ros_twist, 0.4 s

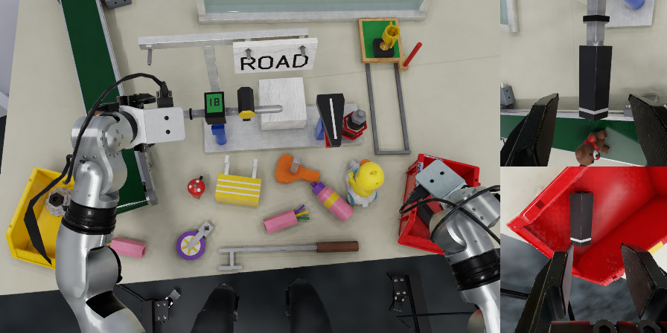R 261 -338 96, 19 -13 -97, 58 -79 22, 38. L 416 171 180, 51 -24 -83, -86 -4 -51, 52. Camera 138 14 821, 28 0 -96, -2 -100 0

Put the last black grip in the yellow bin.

right_twist: {linear: {x: 0.000, y: 0.000, z: 0.000}, angular: {x: 0.00, y: 0.00, z: 0.00}}
right_gripper: {position: 0.039}
left_twist: {linear: {x: 0.020, y: -0.010, z: -0.036}, angular: {x: 0.00, y: 0.00, z: 0.00}}
left_gripper: {position: 0.051}
